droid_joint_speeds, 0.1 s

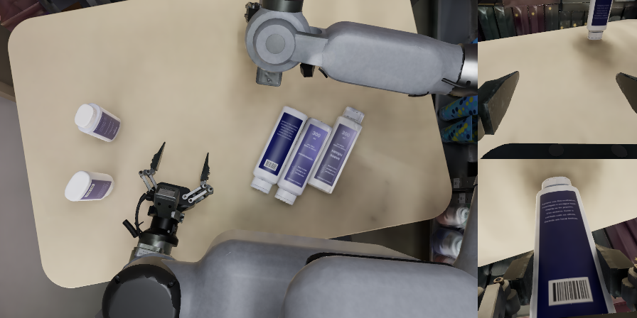R joints 25 78 -62 96 -35 3 -84, 521 88 137, 50 1 -86, -1 100 1, 55. L joints 148 -71 -37 -139 -10 -25 -4, 221 228 119, 96 -12 -27, -12 -99 0, 88. Camera 146 117 1045, 7 0 -100, 11 -99 0

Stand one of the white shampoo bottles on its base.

[0.22, 0.03, -0.40, -0.03, 0.24, -0.22, 0.33, 0.84, 0.00, 0.00, 0.00, 0.00, 0.00, 0.00, 0.00, 0.00]
